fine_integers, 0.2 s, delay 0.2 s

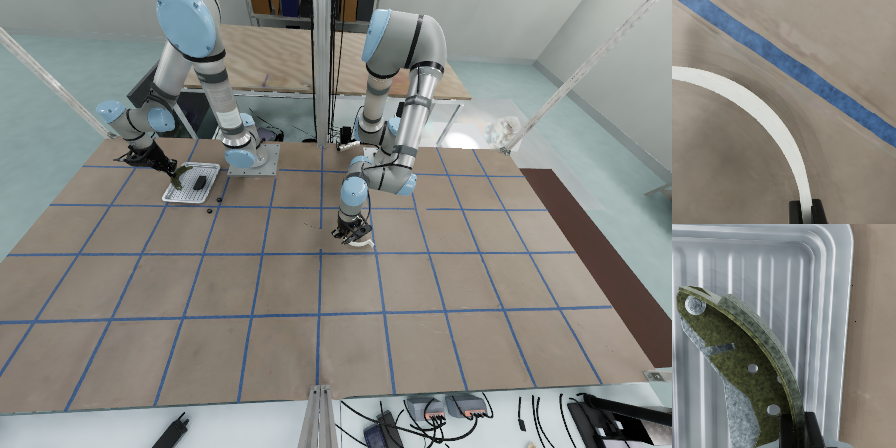R 173 -709 65, 0 0 -100, -2 -100 0, 9. L 490 99 52, 0 0 -100, 57 -82 0, 7. Camera 866 9 805, -50 7 -86, 3 100 6
17292,-70874,6507,-31414,289,64,853,48958,9905,5171,-29984,-9346,37,745

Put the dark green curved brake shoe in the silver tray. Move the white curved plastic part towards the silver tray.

17272,-70874,6515,-31410,270,68,0,38899,-3350,5284,-31219,-3366,41,27
